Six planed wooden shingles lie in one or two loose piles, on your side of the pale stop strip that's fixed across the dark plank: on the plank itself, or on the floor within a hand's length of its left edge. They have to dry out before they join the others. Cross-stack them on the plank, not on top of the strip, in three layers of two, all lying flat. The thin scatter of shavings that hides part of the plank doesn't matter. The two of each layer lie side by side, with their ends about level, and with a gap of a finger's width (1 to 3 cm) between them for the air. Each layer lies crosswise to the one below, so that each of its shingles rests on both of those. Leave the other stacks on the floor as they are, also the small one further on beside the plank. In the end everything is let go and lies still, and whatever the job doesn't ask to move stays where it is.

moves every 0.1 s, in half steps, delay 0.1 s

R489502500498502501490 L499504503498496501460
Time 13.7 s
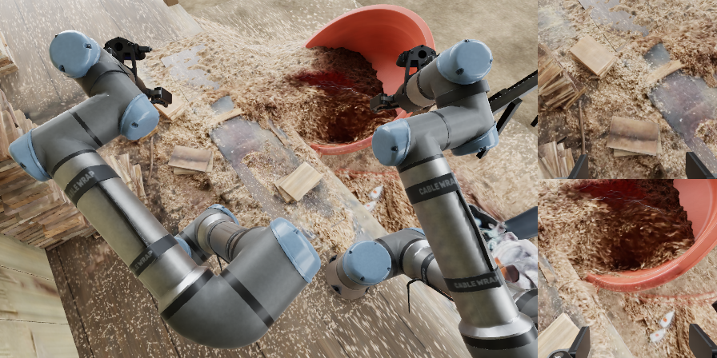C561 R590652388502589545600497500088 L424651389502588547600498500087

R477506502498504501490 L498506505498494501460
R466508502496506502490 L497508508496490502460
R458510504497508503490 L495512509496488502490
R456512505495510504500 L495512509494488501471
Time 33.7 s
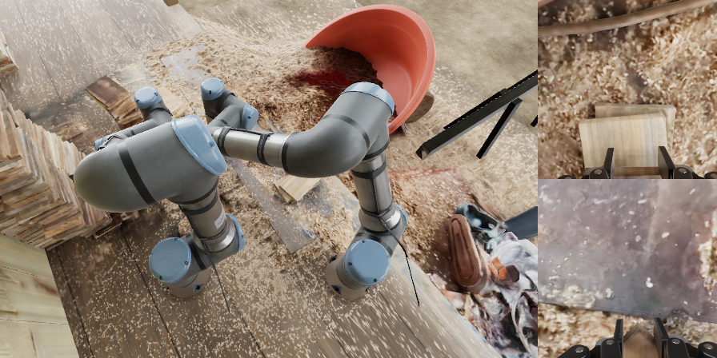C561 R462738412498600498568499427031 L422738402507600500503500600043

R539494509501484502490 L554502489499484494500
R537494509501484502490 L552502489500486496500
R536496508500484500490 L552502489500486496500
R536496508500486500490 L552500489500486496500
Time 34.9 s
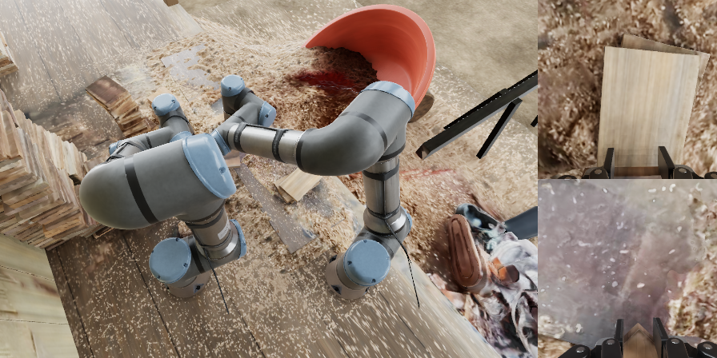C561 R476738415499600497580499440030 L438738399511599502486500599043

R532496508501486502490 L549500491500488496500
R534496507501486502490 L553500491502486495500
R534498507500486500490 L553500491502486495500
R534498507500486500490 L553500491502486495500
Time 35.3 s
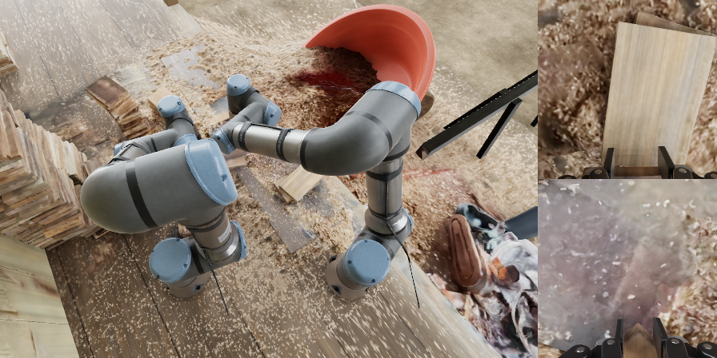C561 R481738416499600497583500445030 L444738397513599503480500598043

R534498507500486500490 L553500491502486495500
R534498507501486502490 L553500491502486495500
R536498506501486502490 L553500491502488495500
R534498507501486502490 L553500491502488495500
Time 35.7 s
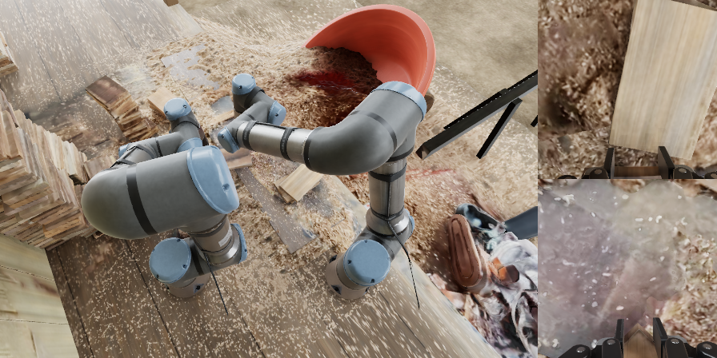C561 R486738417499600497586499449029 L450738396514599504474500597043

R534498507501484502490 L553502491500488496500
R533498505501484502490 L553502491500486496500
R533498505501484502490 L553502491500486496500
R533496505500486500490 L553502491502486495500
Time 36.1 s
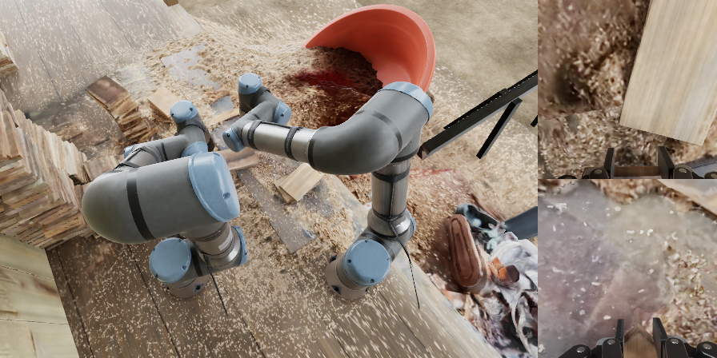C561 R490738418499600497589500455029 L456739395515599505469500595043

R533496505498486501490 L553500491502486495500
R533496505498486501490 L551500492503488497500
R533498505498486501490 L551500492503488497500
R532500503501486502490 L551500492503488497500
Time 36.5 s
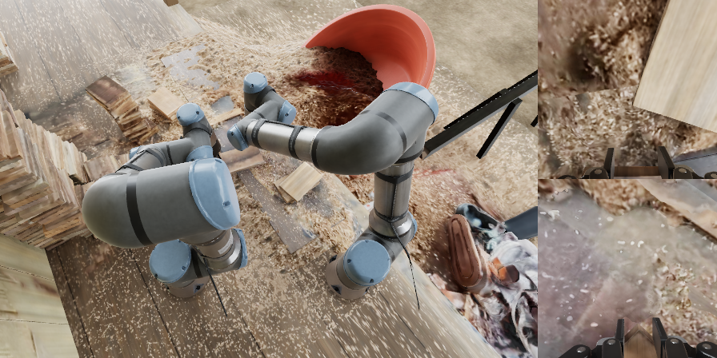C561 R495738418499600497592499460029 L462739394516599506463500593043

R532500503501486502490 L551502492503486497500
R532500503501486502490 L554502493502486495500
R533500505501486502490 L554502493502486495500
R530500504501486502490 L552502494502488495500
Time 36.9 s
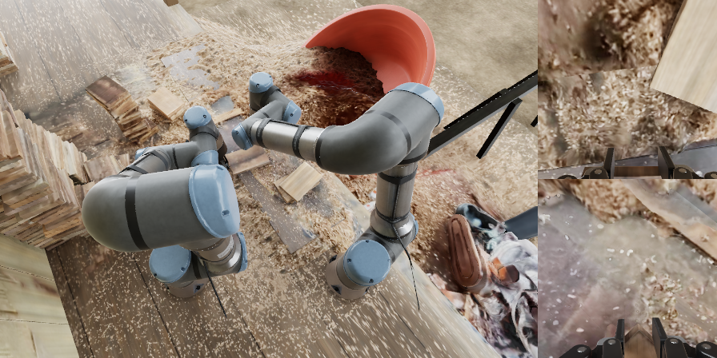C561 R498738419499600497593499464028 L467739393517598508459500591043

R530500504500488500490 L548502494502488495500
R528500503500488500490 L546500495503490497500
R523500503500490500490 L541500494503490497500
R521500502498490501490 L538502496501492497500
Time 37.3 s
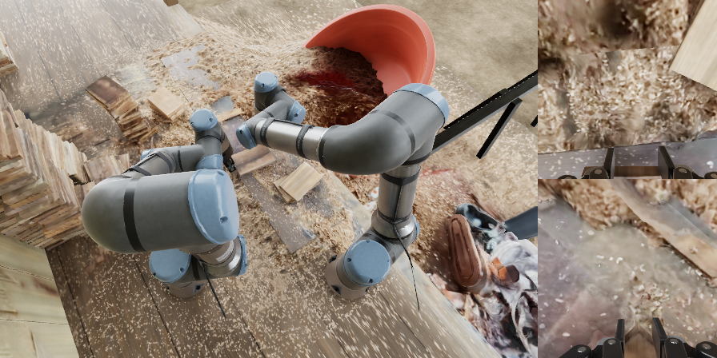C561 R503739420500600497595499470028 L473739392518598509454500589043

R518500501498490501490 L534502498501492497500
R516502502499492503490 L531502497501492497500
R515502500499492503490 L530504498501494497500
R513502499501494502490 L525504497501494497500
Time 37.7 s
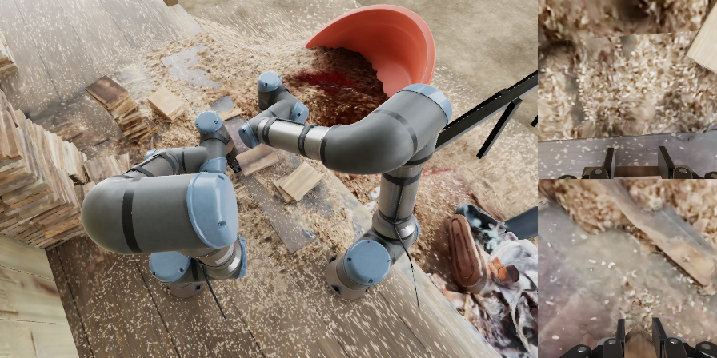C561 R505739420500600496596499473028 L477740391518598510451500587043

R511502500501494502490 L523504498
R509500500 L522504499501496497500
R509500500500494500490 L520502500
R506500499 L520502500501496497500
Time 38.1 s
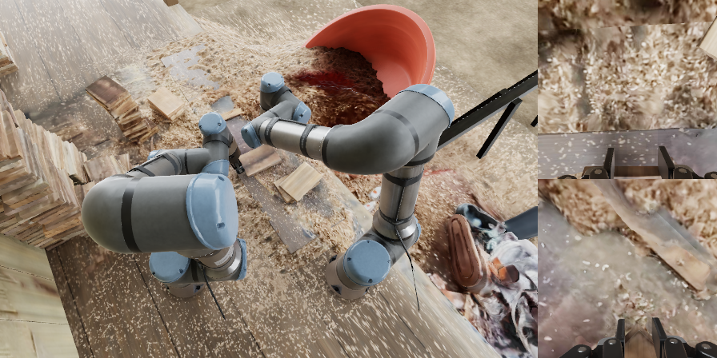C561 R507740420500600497597500475028 L479740391518598511449500586043

R506500499 L517502499
R505500498 L517502499
R505500498498496501490 L515502500501496497500
R504500498 L513502501
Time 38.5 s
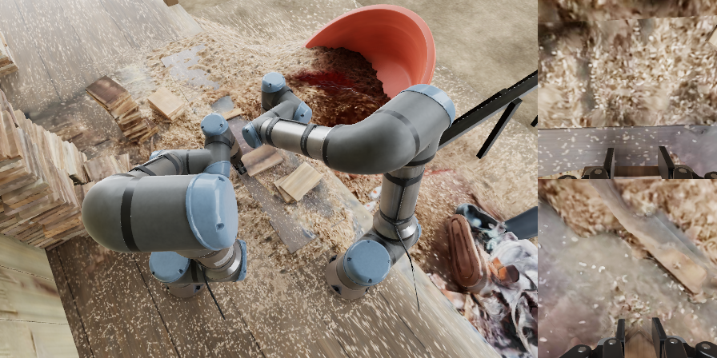C561 R508740420500600497597499476028 L481740391518598511448500585043

R504500498 L513502501
R504500498499496503490 L512502501
L512500501
R501500497 L511500500502498499500
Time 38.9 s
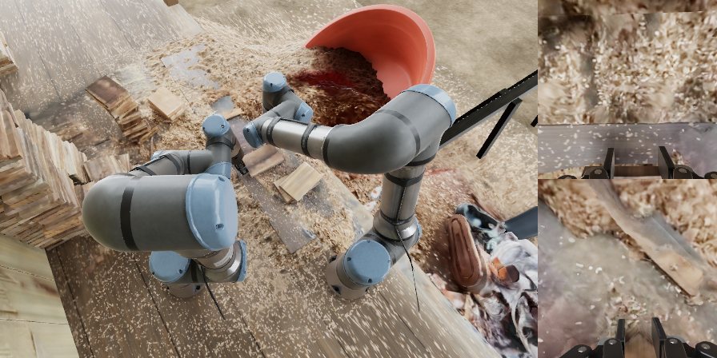C561 R509740421500600496597499478027 L482741390519598511447500585043

R501500497 L511500500
R499500498 L509502500
R499502498 L507504501
R499504498 L505506502
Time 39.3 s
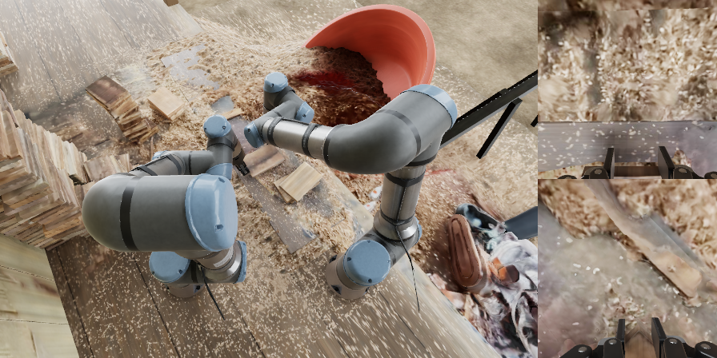C561 R510740421500600496598500478027 L483741390518598512446500584043

R497506497500498500490 L505508502
R497506497 L505506502
R497506497 L503504503
R497504497 L503502503
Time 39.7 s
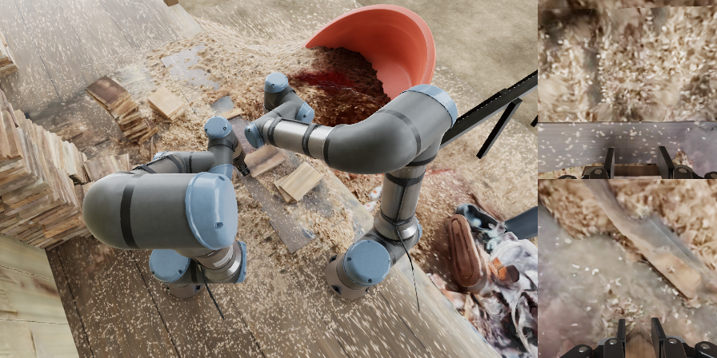C561 R510740421500600497598500478027 L483742390518598512446500584043

R497504497
R497502497
R497502497
R496502495
R496502495
R496502495
R496506500 L502504504
R495512502 L503510507
R495514502 L503512507
R495514502 L503512507
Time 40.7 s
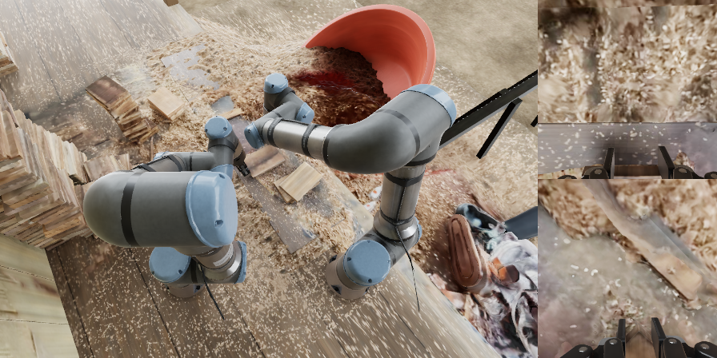C561 R510741421500600497598499478027 L483743390518598512446500584043

R496510500501498502518 L502508505
R496506500499498503518 L503504503
R495504498499498503518 L503502503
R497502497498498501518 L503500503
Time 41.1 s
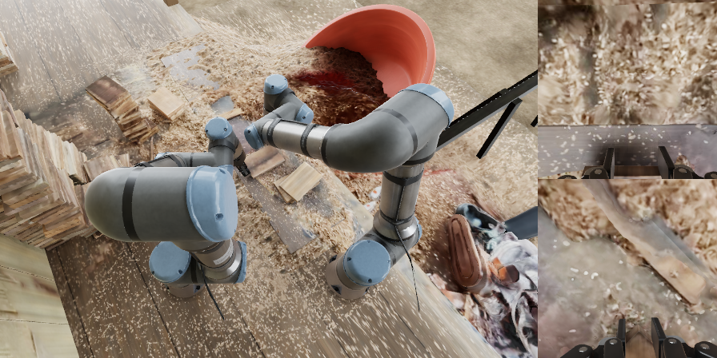C561 R510742421499600497598500479028 L483743391518598512446500584043

R497502497498500501516
hold
hold
hold
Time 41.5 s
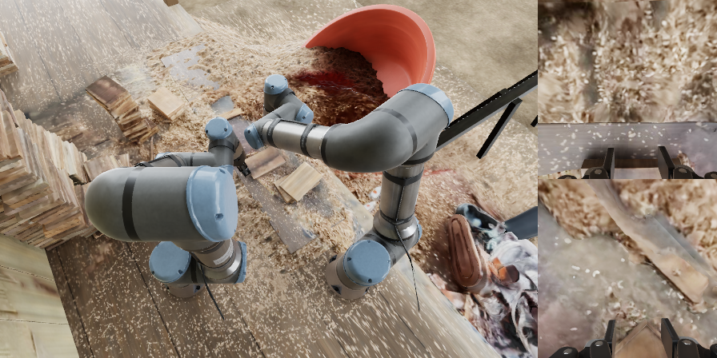C561 R510743421499600496598500479045 L483743391519597512446500584043

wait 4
R500496500 L497496497
R500494500 L493494494
R497466499 L489466496
R497438499500502500500 L488438497
R488436497500508500500 L478440501498508501534
R481444493500514500500 L471448504498514501534
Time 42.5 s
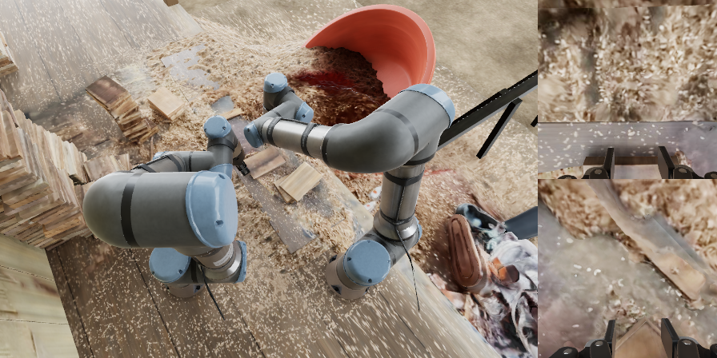C561 R509740421499600496598500479045 L482740391519597512446500584043

R474460492500518500500 L464462508499518503534
R472472491500520500500 L458474508499520503534
R469480490501522502500 L454480510499522503520
R472484491501520502500 L460484509499520503505
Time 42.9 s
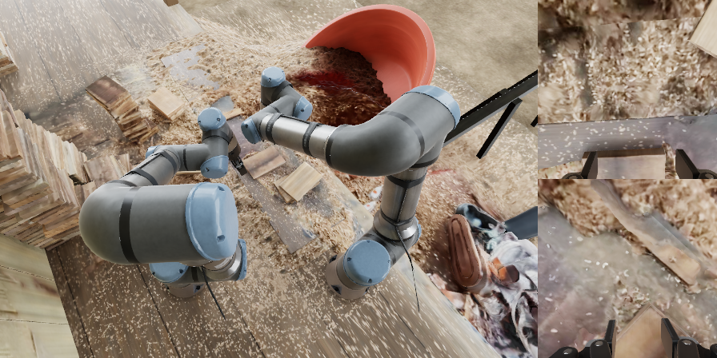C561 R506734420499600496596499471045 L478735392519598510453500588077

R472486491501520502500 L458488510499520503500
R469488490500522500500 L458490510499522503500
R469490490500522500500 L455492512499522503500
R466490489500524500500 L452492511499524503500
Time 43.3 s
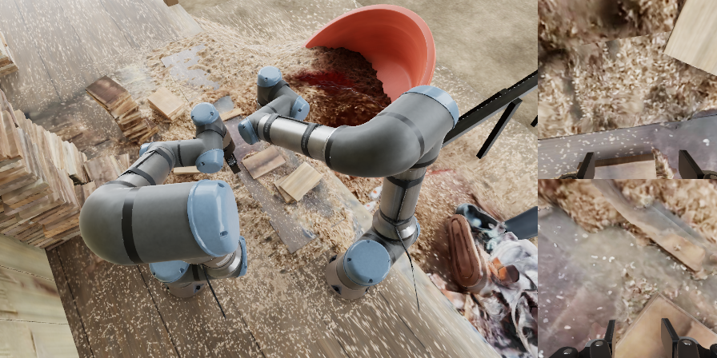C561 R503733419499600496593500463045 L473734393519598508461500592078

R466492487500524500500 L450494512499524503500
R471494489500520500500 L460496509499520503500
R471496489500520500500 L460496509499520503500
R469496490500520500500 L458496510499520503500
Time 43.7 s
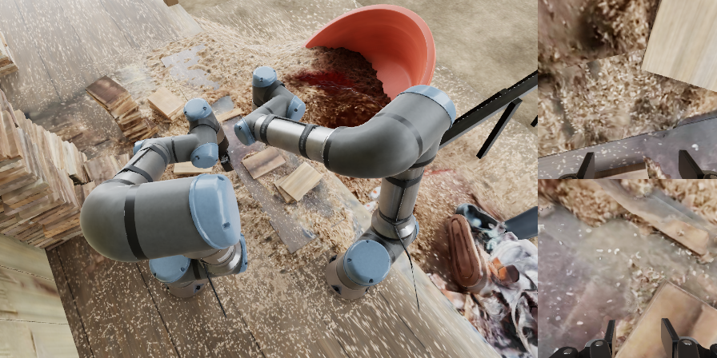C561 R499732417498600496589500454045 L468733394518598506470500595078

R468496488500522500500 L456496509500522504500
R466496487500524500500 L452496511500524504500
R466498487500524500500 L452498511498524505500
R463498486500526500500 L452498511498526505500
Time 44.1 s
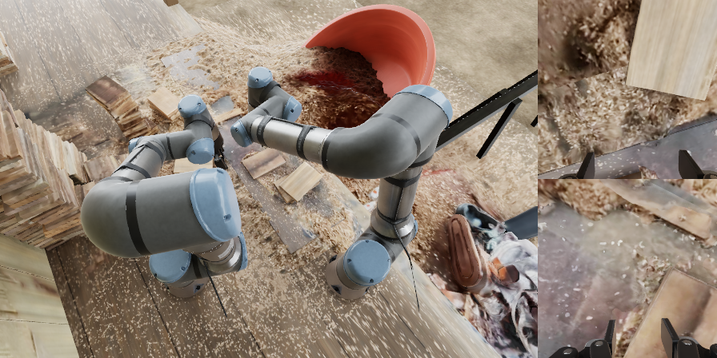C561 R495732416498600496584500446045 L463732396517598504479500598078

R463498486500526500500 L452498511498526505500
R461498487501526502500 L452498511499526503500
R460498485501526502500 L450498512499526503500
R466498489501522502500 L458498510499522503500
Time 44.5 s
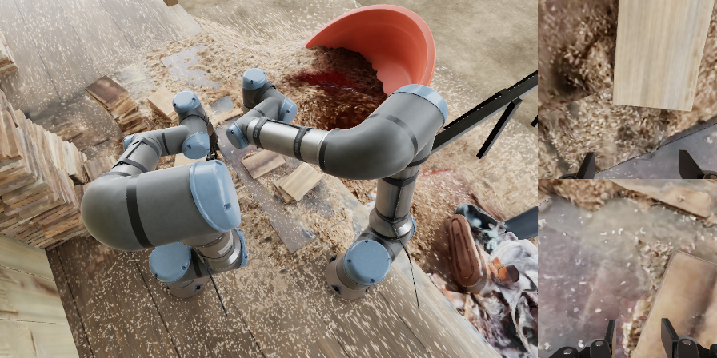C561 R491732414497600496578500437045 L457732397516599502490500599078

R466498487500522500500 L458498510499522503500
R466498487498522501500 L458498510500522504500
R463498486498524501500 L455498512500524504500
R460498485498526501500 L453498513500526504500
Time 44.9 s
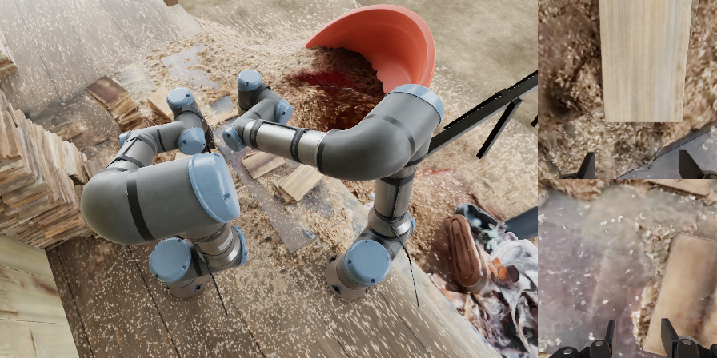C561 R487732413497600496571500430045 L452732399515599500499500600078

R462498484500524500500 L455498512500524504500
R460498485500526500500 L455500512500524504500
R460500485500526500500 L452500511500526504500
R458500484501526502500 L452500511500526504500
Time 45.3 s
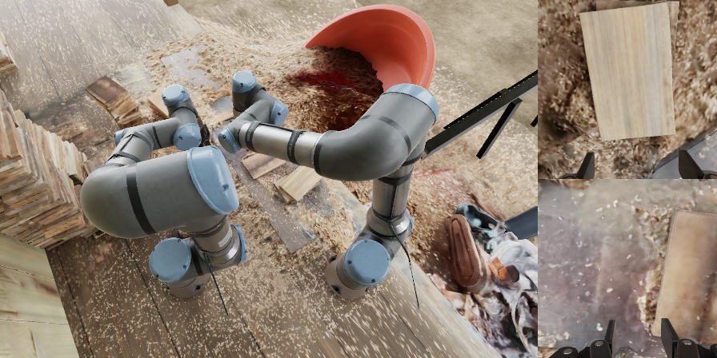C561 R483731411496600496565499424045 L447732400513599499508500600078

R456500485501528502500 L450498512500528504500
R463500486501524502500 L458498510499524503500
R461498487500524500500 L458498510501524502500
R460498485500524500500 L457500511501524502500
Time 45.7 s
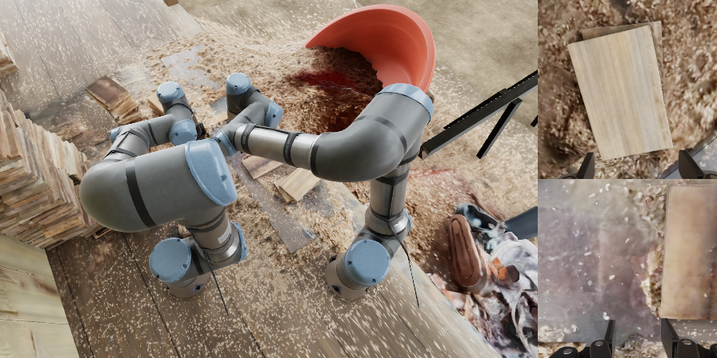C561 R477731409496600497555500416045 L441731402511599498520500598078

R458498484500526500500 L455500512502526504500
R458500484500526500500 L455500512502526504500
R458500484500526500500 L455500512500526504500
R456500485501526502500 L455500512500526504500
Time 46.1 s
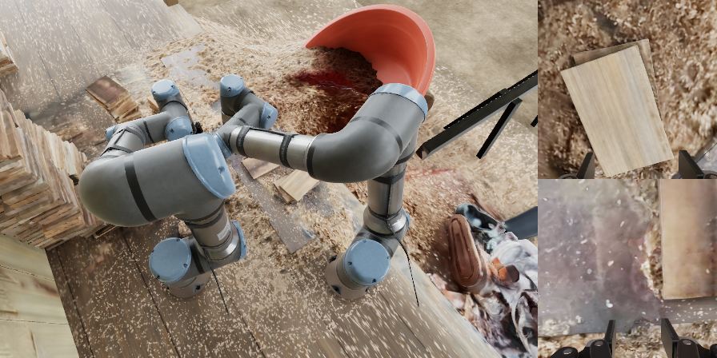C561 R473731407495600497547500412045 L437731403510599497529500596078

R455500483501526502500 L454500510500526504500
R453500484501528502500 L452500511502526504500
R458500484500526500500 L457500511502526504500
R458500484500526500500 L457500511502526504500
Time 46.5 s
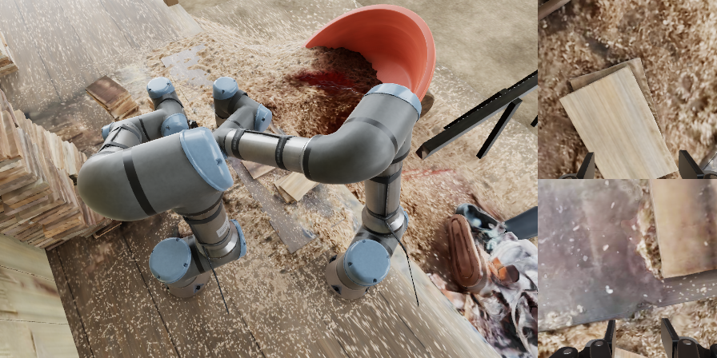C561 R467731405494600498535500406045 L431731405508600497541500591078

R458500484500524500500 L458498510502524504500
R458500486500524500500 L458498510502524504500
R460500485500522500500 L462498508502522504500
R464500488500520500500 L465500509502522504500
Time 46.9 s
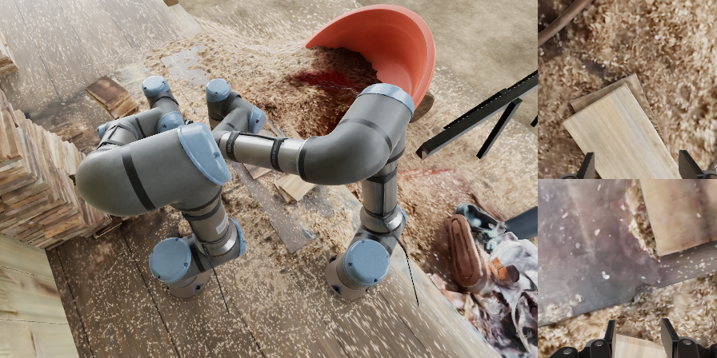C561 R462731403494600498527500404045 L427731406506600497549500587078

R466500489500520500500 L467500509502520504500
R476500491500514500500 L475500507501514502500
R479500492501514502500 L478500505501512502500
R479500492501512502500 L480500505501512502500
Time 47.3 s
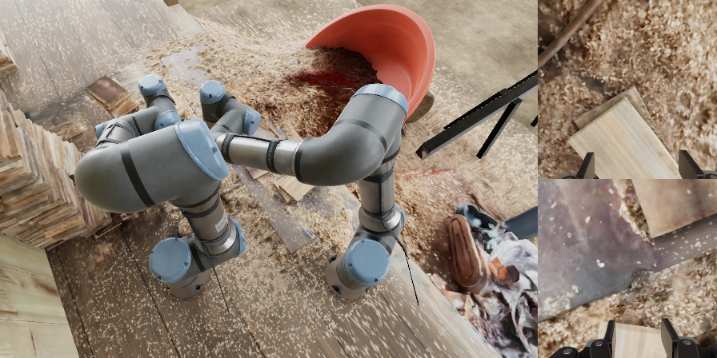C561 R458731402494600498518500402045 L423731407505600497557500582078

R479500492501512502500 L480500505501512502500
R480500494500510500500 L480500505501512502500
R480500494500510500500 L482500504501510502500
R482500495500510500500 L482500504501510502500
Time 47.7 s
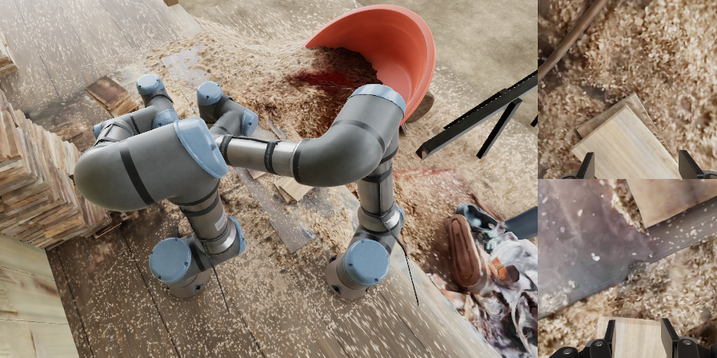C561 R456731401493600499514500401045 L421731407504600497561500579078

R484500494500508500500 L484500503501508502500
R487500495500508500500 L486500502501508502500
R488500497500508500500 L487500501501506502500
R489500496500506500500 L488498503500506500500
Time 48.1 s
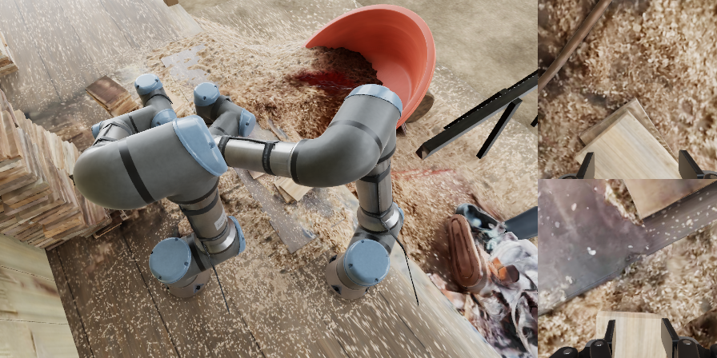C561 R454732400493600499510500401045 L419731408504600497563500577078

R489500496500506500500 L490498502
R490500498 L490498502500506500500
R490500498502504499500 L491500500
R492500497502504499500 L491500500
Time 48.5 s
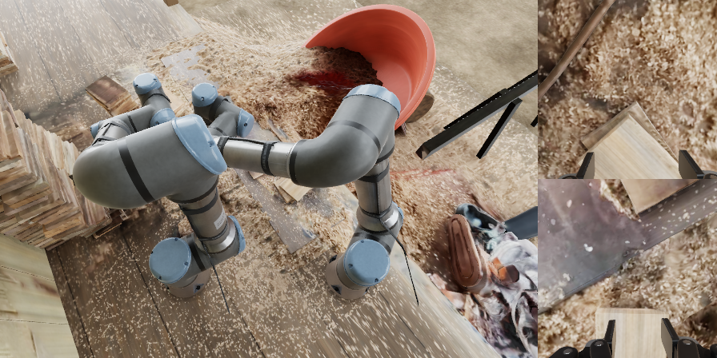C561 R453732400493600499508499400045 L418731408503600497565500576078

R492500497502504499500 L491500500501504502500
R492500497500504500500 L492500501
R492500497500506500500 L492500501501504502500
R493500499 L492500501501506502500
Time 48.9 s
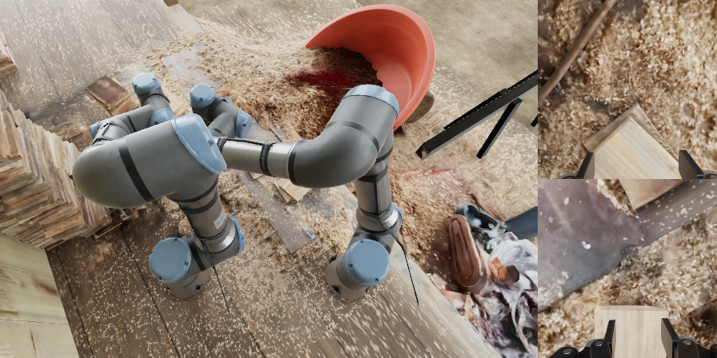C561 R452732399493600499506500400044 L417731408503600497566500575078

R492500497 L492500501
R492500497500504500500 L492500501
R492500497 L492500501500504500500
R495500498 L494500501
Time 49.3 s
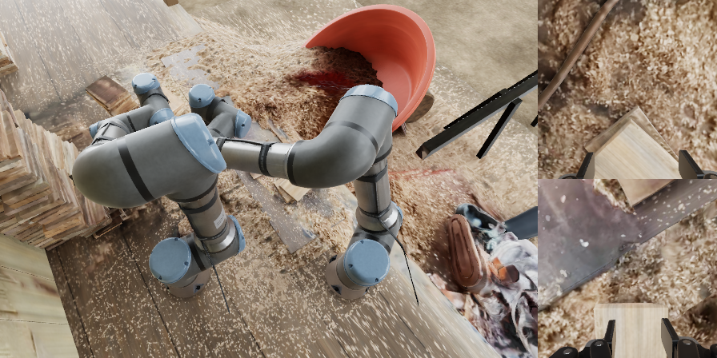C561 R451732399493600499504500400044 L416731409503600498568500573078

L496500500
hold
hold
hold
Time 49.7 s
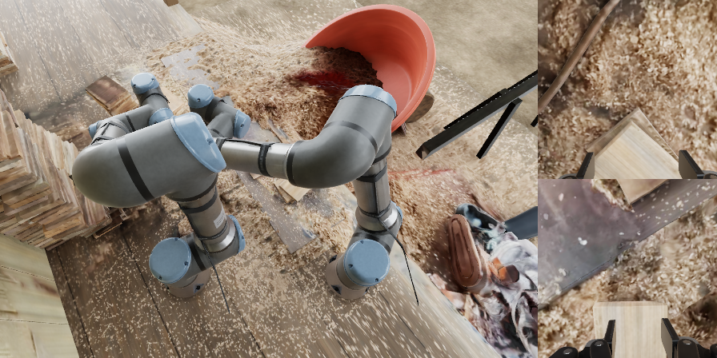C561 R450732399493600499503500400044 L416731409503600498569500573078

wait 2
R512502501 L499504498
R522506501500500496500 L499508498
R528518503 L499520498
R529526502 L499530498
R528530503500498496500 L499534498500498500500
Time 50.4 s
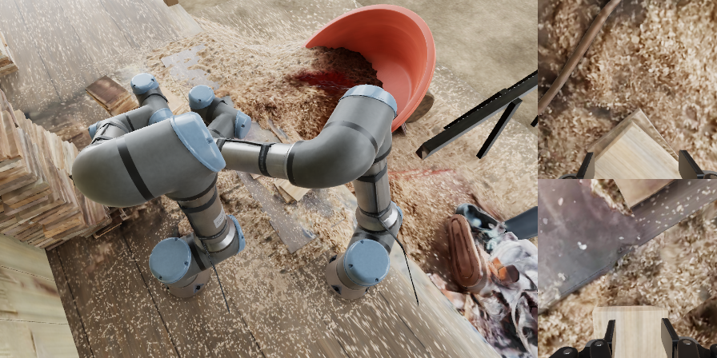C561 R452733399495600499503500400044 L416732409503600497569500573078

R519536503 L499540498
R514540502 L502544499
R509546500 L502548499
R507548501 L502550499
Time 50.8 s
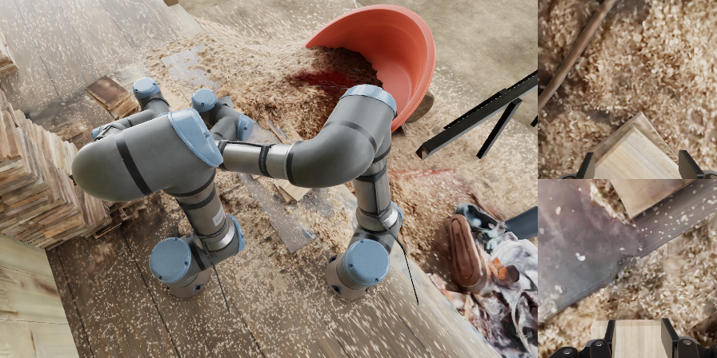C561 R454737399496600500504500400044 L415737409503600498568500573078

R504550500 L502550499
R504550500 L502550499
R504542500 L502542499
R504536500 L502534499
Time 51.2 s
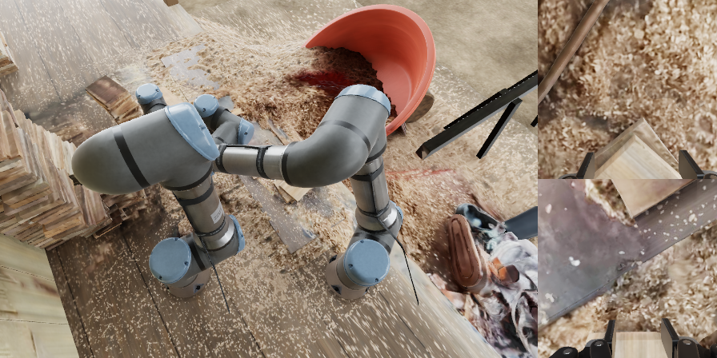C561 R455743399496600500504500400044 L415743409503600498568500573078

R503528501 L502528499
R498520501 L502520499500500500490
R492512501 L502512499500500500490
R491508500 L502508499500500500484
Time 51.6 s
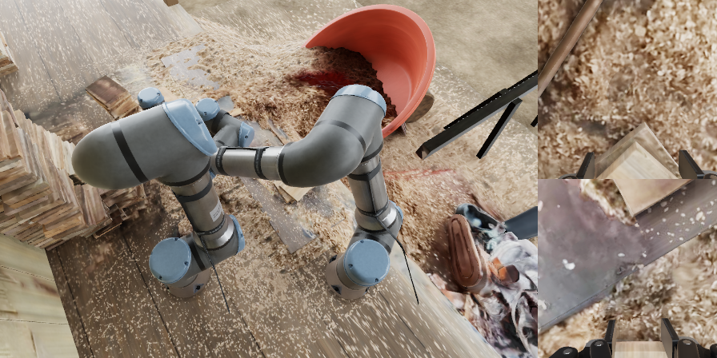C561 R455746399496600500504500400044 L415746409503600498568500573078

R489504500 L502504499500500500484
R491500500 L502502499500500500487
R494500501 L502502499500500500488
L502500499500500500488
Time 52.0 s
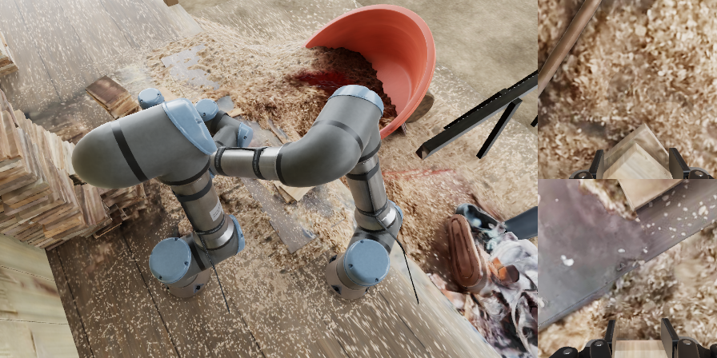C561 R454746399496600500504500400044 L415746409503600498568500573061

L502500499500500500488
L502500499500500500487
L502500499500500500488
L502500499500500500487
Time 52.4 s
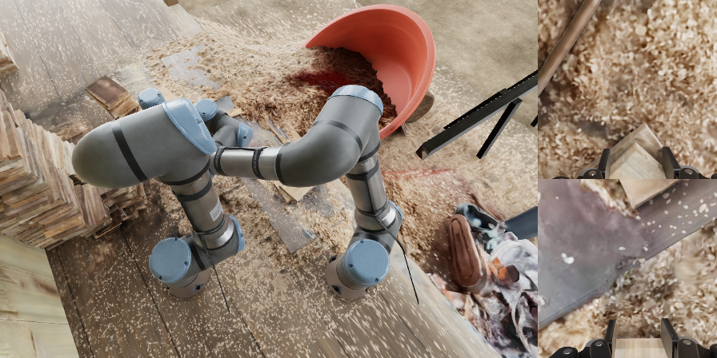C561 R453746399496600500504500400044 L415746408503600497568500573050

L500500500500500500488
L500498500500500500487
L500498500500500500488
L502500499500500500460
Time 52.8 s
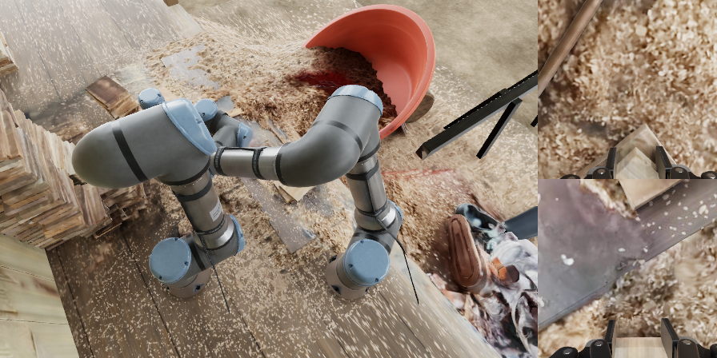C561 R454747399497600499504500400045 L415746409502600498568500573039

L502500499500500500461
L502500499500500500461
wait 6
R497494499 L504494498
R497490499 L504490498
R497470499 L504472498
R497452499 L502454499
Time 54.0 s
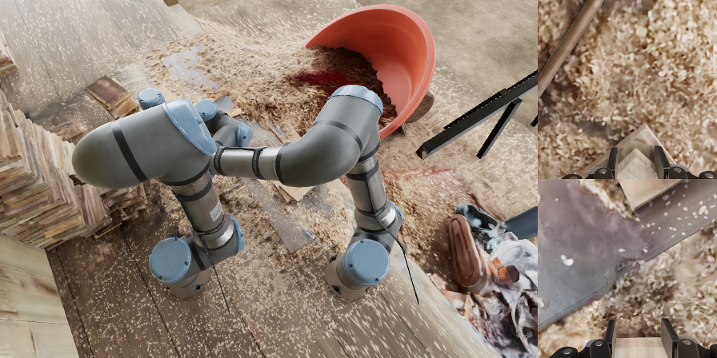C561 R454747399497600499504499400045 L415745408502600498568500573035

R496438500 L503444501499500498465
R494434501 L503440501499500498466
R494446501 L503454501499500498466
R494462501 L503468501500500500467
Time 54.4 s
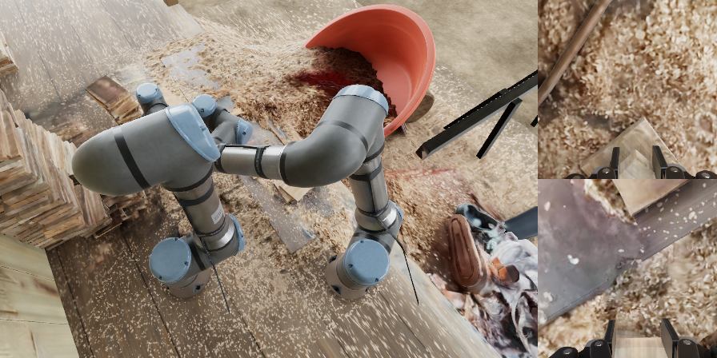C561 R454740399497600499504499400045 L415739408502600497568500573033

R494474501 L503480501
R494484501 L502490499
R494488501 L502494499
R496490500 L502496499
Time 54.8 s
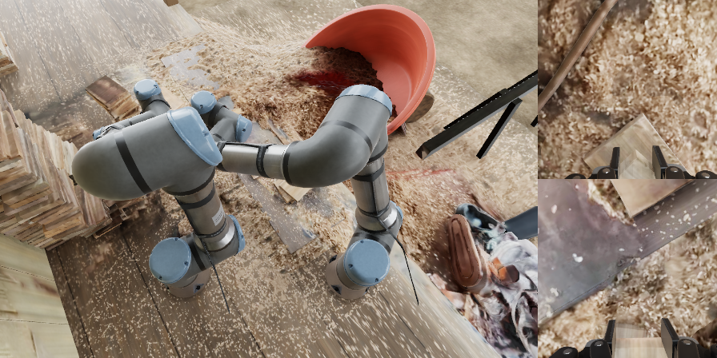C561 R454738399497600499504499400045 L415737408502600498568500574033

R496492500
R496492500
R496492500
R506492508501498502500 L512500503499498498490
R516492515501494502500 L520500506499494498490
R523494522501492502500 L529500511499492498490
R530494528501490502500 L536500512499490498490
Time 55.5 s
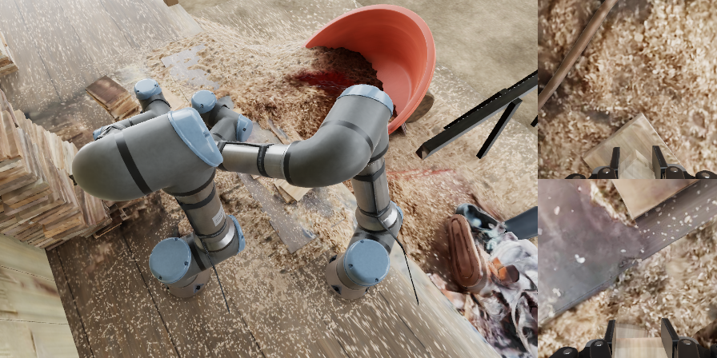C561 R455738400497600499505499400045 L416736409502600498567500575033

R533494529501490502500 L539500513499490498490
R536494530501488502500 L540500515499490498490
R536494530501488502500 L542502514499490498490
R536494530501488502500 L542502514499490498490
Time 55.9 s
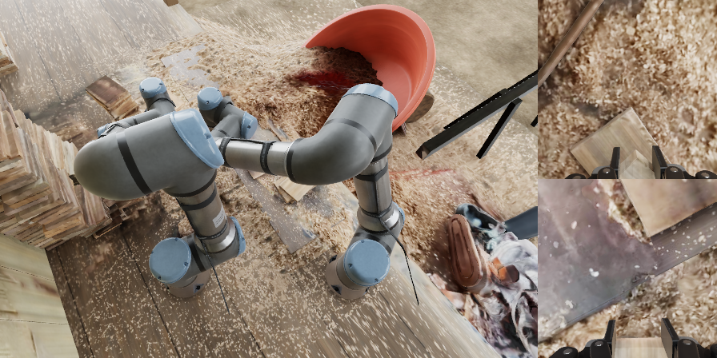C561 R460738404497600499510499400045 L420736410502600498563500577033

R536494530501488502500 L542502514499488498490
R536494530501488502500 L542500514499488498490
R536494530501488502500 L542500514499488498490
R536494530501488502500 L542500514499488498490
